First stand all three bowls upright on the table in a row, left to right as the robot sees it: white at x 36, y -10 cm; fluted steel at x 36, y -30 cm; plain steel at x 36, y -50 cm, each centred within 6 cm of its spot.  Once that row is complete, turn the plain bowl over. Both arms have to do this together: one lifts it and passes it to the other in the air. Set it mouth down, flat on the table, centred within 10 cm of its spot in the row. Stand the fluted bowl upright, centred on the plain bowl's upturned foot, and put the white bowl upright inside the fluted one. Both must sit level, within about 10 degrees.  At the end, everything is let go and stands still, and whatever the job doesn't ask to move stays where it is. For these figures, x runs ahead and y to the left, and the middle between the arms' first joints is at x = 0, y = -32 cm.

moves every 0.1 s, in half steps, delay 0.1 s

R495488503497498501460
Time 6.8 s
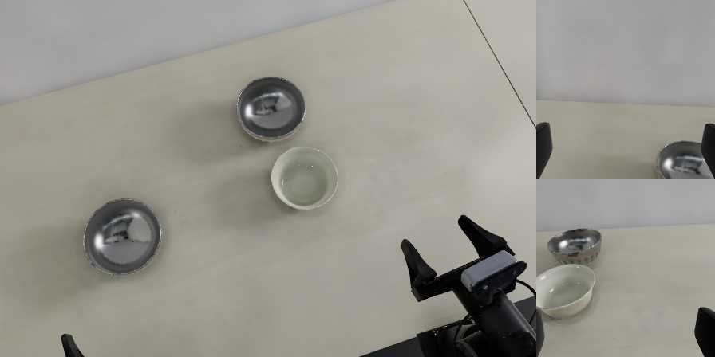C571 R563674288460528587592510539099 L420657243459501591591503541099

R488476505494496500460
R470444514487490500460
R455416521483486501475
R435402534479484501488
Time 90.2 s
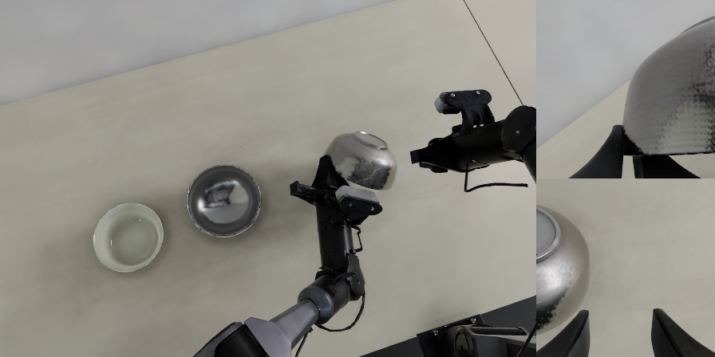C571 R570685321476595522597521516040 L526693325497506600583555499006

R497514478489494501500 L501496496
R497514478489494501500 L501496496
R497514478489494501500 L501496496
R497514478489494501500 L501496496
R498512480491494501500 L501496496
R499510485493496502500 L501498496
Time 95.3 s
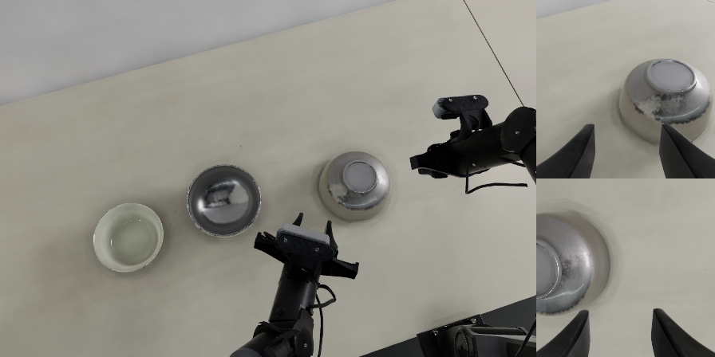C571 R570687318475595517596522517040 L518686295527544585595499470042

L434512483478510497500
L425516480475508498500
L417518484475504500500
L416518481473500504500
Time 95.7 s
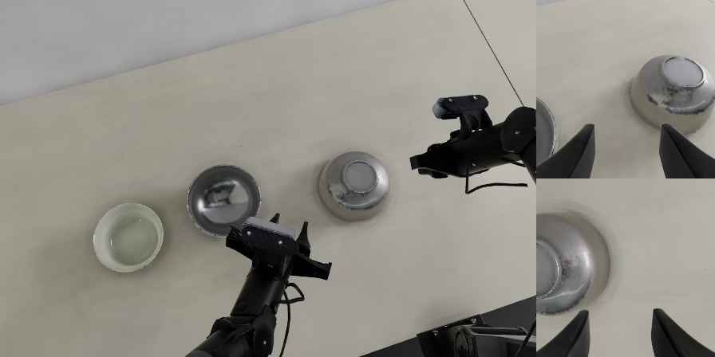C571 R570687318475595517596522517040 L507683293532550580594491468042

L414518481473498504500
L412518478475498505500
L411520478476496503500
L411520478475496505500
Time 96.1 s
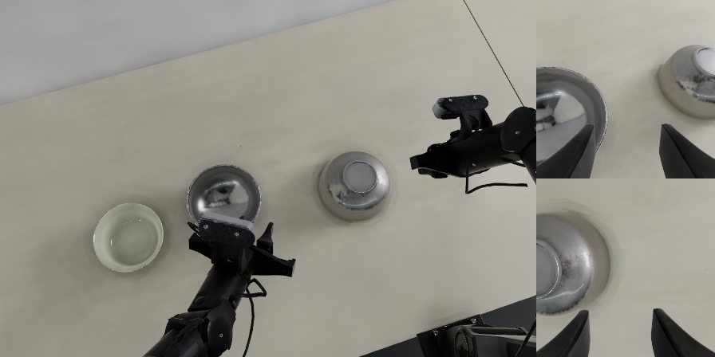C571 R570687318475595517596522517040 L490682292529559576596486474042

R497500501 L412520478476496503500
R496498501 L414518479476496503500
R493498502 L417518477477496499500
R475494500501498496500 L418522476475494498500
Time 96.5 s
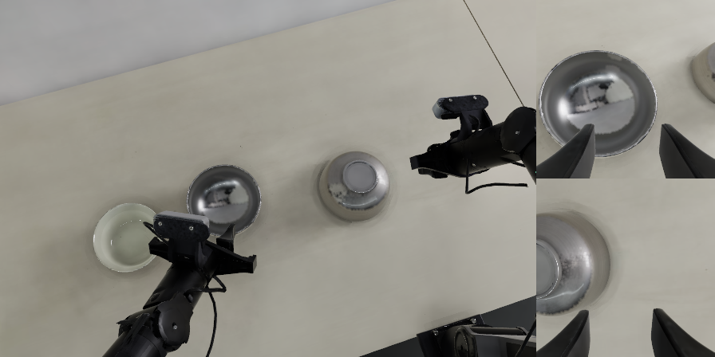C571 R570687318475595517596522517040 L477682291526564572597483481042

R460488502500496494500 L418528476475494498500
R451484501500496494500 L418530474474492496500
R442474502502496492500 L420532474475492494500
R432470501505496491500 L420532474473492491500
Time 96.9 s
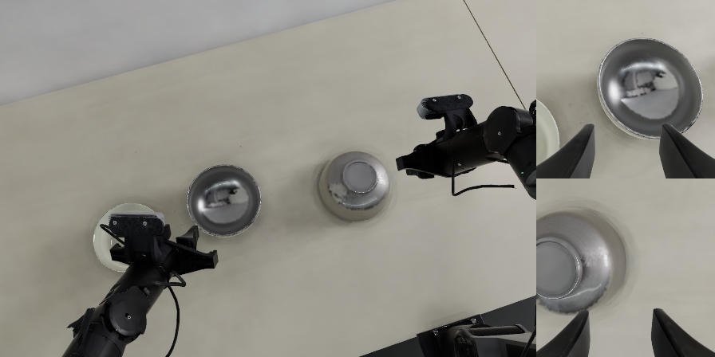C571 R563686318476596515596521519040 L462683289521570568597479491042

R425468499506496489500 L422534475472492489500
R423466496507498492500 L424532475476490484500
R425464493509498492500 L426528481479490481500
R425464491511500493500 L428528483481490479500
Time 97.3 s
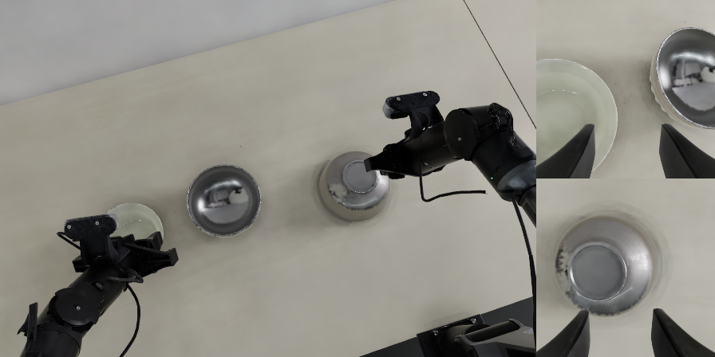C571 R551682316480597515596516523040 L447686287519577561596473504042

R424462488512500495500 L430526484483490476500
R425460486514500496500 L430526484486492472500
R427460485513500498500 L435524487488492473500
R451468490511500499500 L461518490490498478500
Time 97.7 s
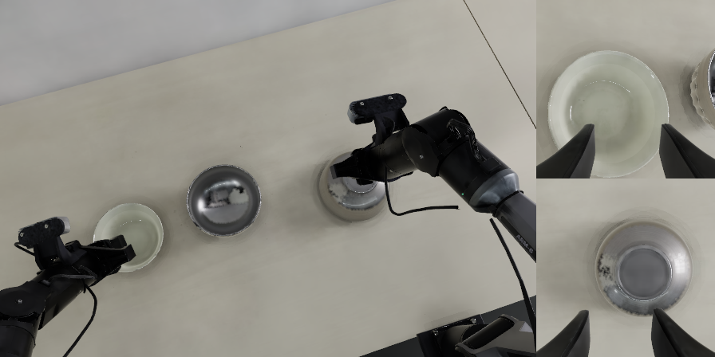C571 R538677313483597519596512525040 L432689285521579558592464517042

R459472491511500499500 L473514491493500481500
R463474492510500501500 L478512491495500482500
R463472492510502501500 L478514491495500482500
R466474493510502501500 L481512494495502484500
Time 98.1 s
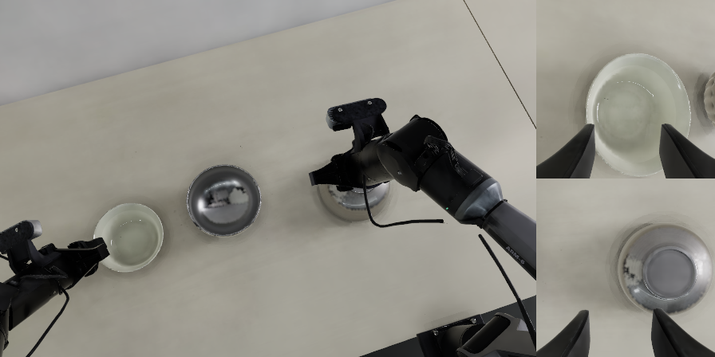C571 R530674311483596523596511525040 L424691284524579557588457523042

R474476496508500501500 L489510494497504484500
R478478497508500501500 L496508494496504486500
R485482501506500500500 L502508494497506489500
R487484502506500500500 L506508496499506491500
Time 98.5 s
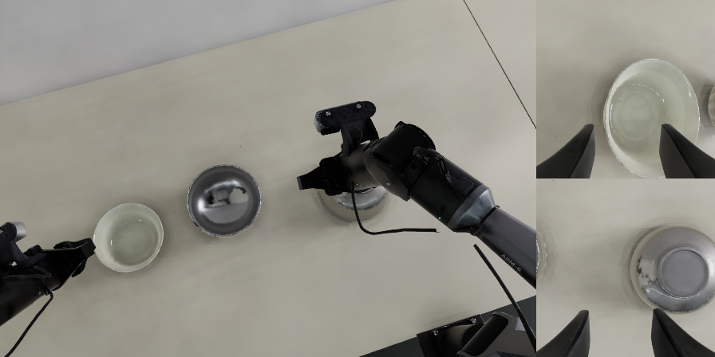C571 R526672309483595525596510526040 L420691284526578557585454526042

R485484500506500502500 L506508494499506491500
R484484499506500502500 L506508496499506491500
R482484498506500502500 L506506496499506489500
R487486502506500500500 L508506496499506491500
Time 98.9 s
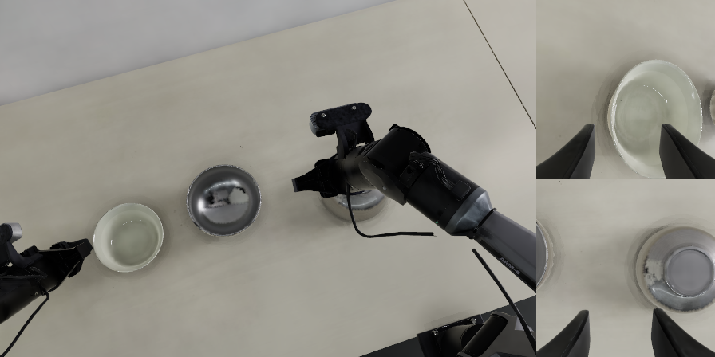C571 R524671308483595525596511526040 L418692284526578557584453526042

R492488504506500500500 L509506497499506491500
R496490505 L511504497499506491500
R496492505 L512506495499506491500
R496492505 L514506496499506491500
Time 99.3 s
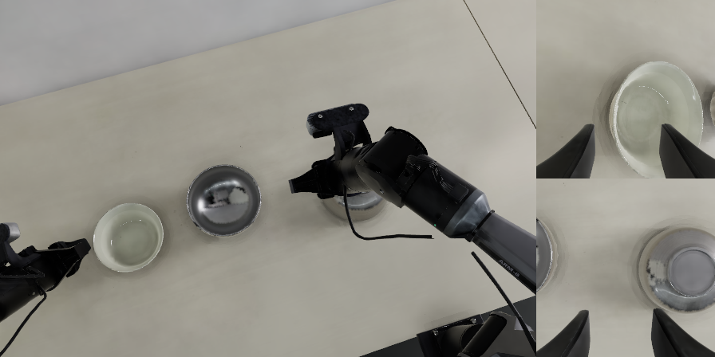C571 R523671307483595526596511526040 L418692284526578557584452526042

R496490505 L514506496499506491500
R496492505 L514506496498506493500
R496492505 L514506496498508493500
R496492505 L514506496499506491500
R496492507 L512506495499506491500
R496492507 L514506494498508493500
R496492505 L514506494498506493500
R496492505 L514506496498506493500
R496492505 L514506496499506491500
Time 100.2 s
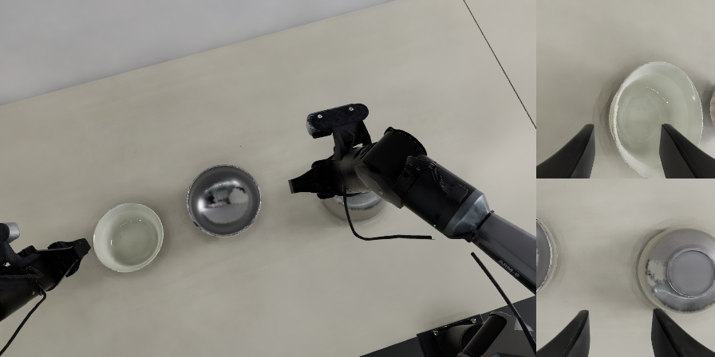C571 R523670308483595527596510526040 L418692284527578557584452526042

R496492505 L512506495498506493500
R496492505 L512506495498506493500
R496492505 L514506494499506491500
R497494503 L514506496498508493500
L514506496498508493500
L514506496499506491500
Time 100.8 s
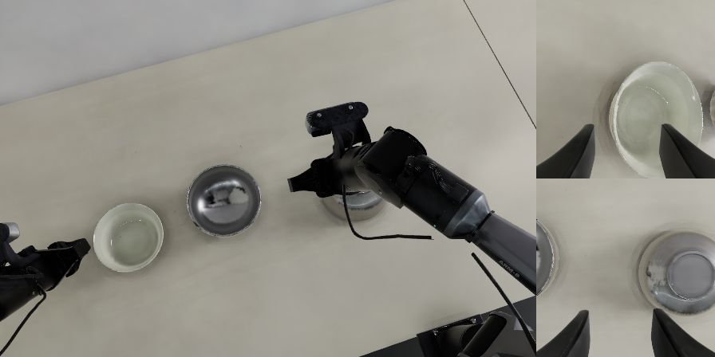C571 R523670308483594528596510526040 L418692284527578557584452526042

L514506494499506491500
L514508494498506493500
L514508494498506493500
L514508494499506491500
L514506494499506491500
L514506494498506493500
R489508501 L514508494498506493500
R480518502499500502500 L514508494499506491500
R459536504497500503500 L514506494499506491500
R443554507496500505500 L514506494498506493500
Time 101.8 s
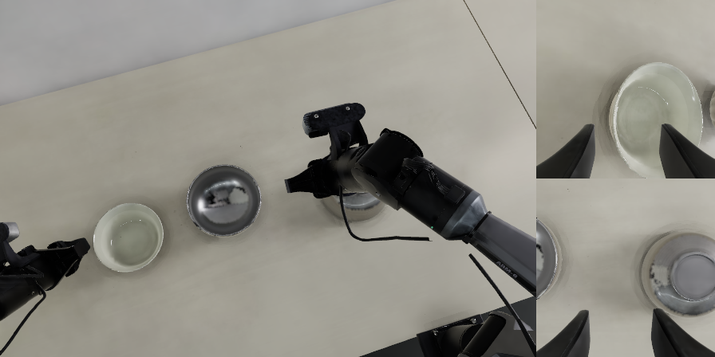C571 R521670308482594528596510526040 L418692284527578557584452526042

R443554507494500504500 L514508494498506493500
R441554506496500507500 L514508494499506491500
R437556505494500506500 L514508494499506491500
R429560505493500508500 L514508494498506493500
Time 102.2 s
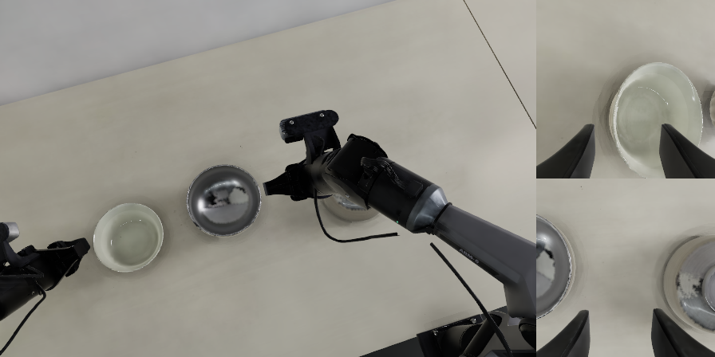C571 R513679309481595526596512526040 L418692284527578557584452526042

R449544502494502506500 L514508494498506493500
R449546501494502506500 L514508494499506491500
R444552503494502506500 L514506494499506491500
R438560503493502508500 L514506494498506493500
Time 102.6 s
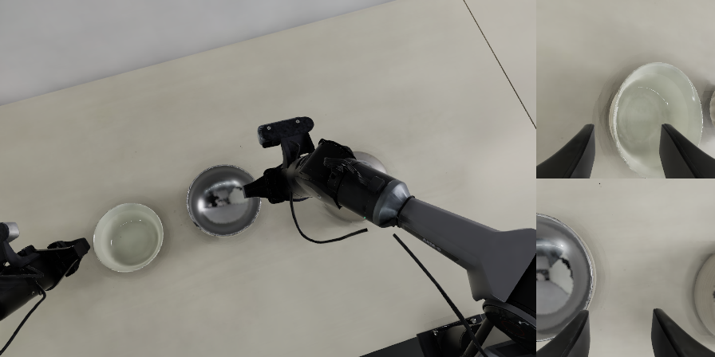C571 R503688310478595524595515526040 L418692284527578557584452526042

R444570505494502506500 L514508494498506493500
R450576505496502507500 L514508494499506491500
R463562503496502505500 L514508494499506491500
R475558505 L516514497499508491500
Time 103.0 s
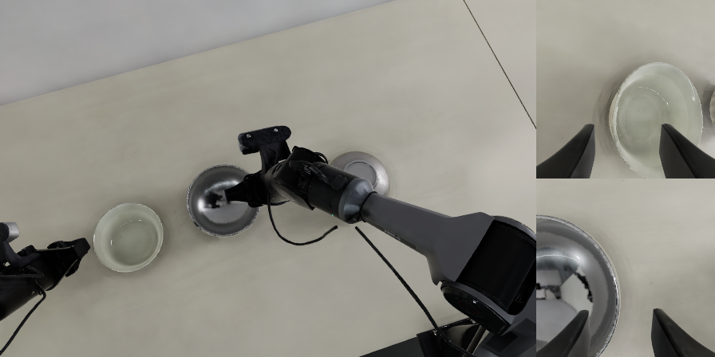C571 R496698311477595522595518526040 L418692284527578557584452526042

R484558505 L518518497499508491500
R488550505 L525538506497508491500
R494542500 L529556514497510489500
R499530497497500501460 L532572517497510489500
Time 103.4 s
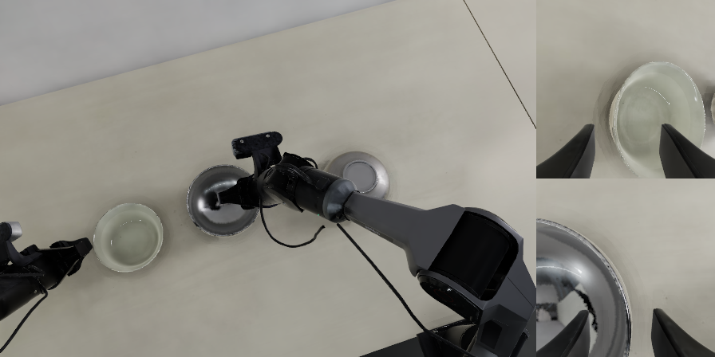C571 R493705312475594522595519526040 L418694285528578556583451526042

R501520496498500499460 L534576519499510491500
R504516495496502499475 L529564514498508493500
R504514495496502499495 L525552508500506494500
R504514495 L520534502500504494500
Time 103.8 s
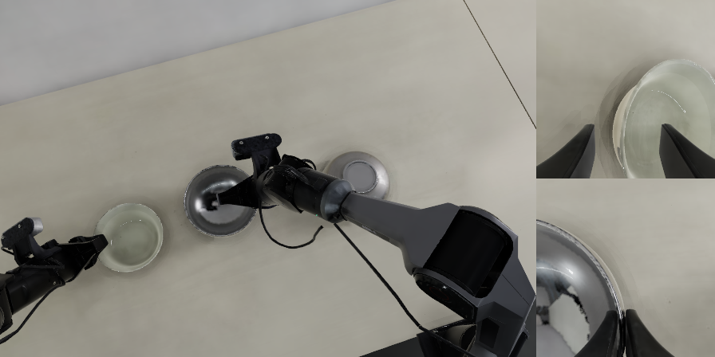C571 R492706313475594523595519526005 L421705288531578555583450525042

R504514495 L520522498500504494500
R511502497 L518516495500506494460
R518490497 L517512493498506493460
R535468501 L517512493498506493475
